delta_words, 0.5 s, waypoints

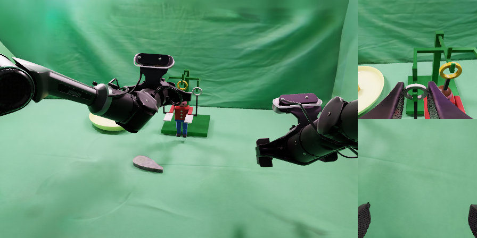R 219 382 559, -8 72 69, 99 0 12, 99. L -40 325 777, 16 24 96, 99 3 -17, 24. Camera 511, 0 47 88, 100 0 0

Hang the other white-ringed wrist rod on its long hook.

R right 0 tipaway 0 open 1 L down 1 near 1 tipnear 1 tipright 1 close 5
